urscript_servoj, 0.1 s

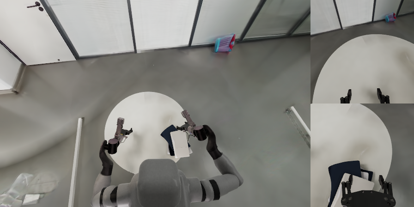R joints 7 51 -12 -118 71 67 -19, 439 -223 199, 53 26 -81, 42 -91 -2, 71. L joints 6 28 3 -124 -32 66 3, 441 219 188, 70 -21 -69, -28 -96 1, 71. Camera 42 16 1321, 47 -3 -88, -6 -100 0
servoj([0.1266, 0.8927, -0.2137, -2.0610, 1.2444, 1.1719, -0.3396]) # right
rq_move(0) # right
servoj([0.0984, 0.4808, 0.0477, -2.1556, -0.5658, 1.1496, 0.0526]) # left
rq_move(0) # left

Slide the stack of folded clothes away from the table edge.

servoj([0.3870, 1.0832, -0.4846, -1.9768, 1.3644, 1.1916, -0.2579]) # right
servoj([0.0659, 0.6018, 0.0995, -2.1415, -0.6607, 1.1783, 0.0323]) # left
